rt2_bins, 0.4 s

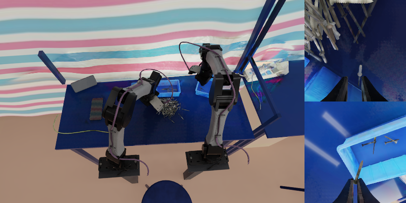R 393 -263 111, -8 -7 -99, 71 -71 -1, 4. L 348 50 32, 20 1 -98, -68 72 -13, 15. Camera -172 44 973, 48 -1 -88, -6 -100 -2

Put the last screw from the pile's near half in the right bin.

0 141 113 105 125 123 142 255 128 128 129 129 128 129 209
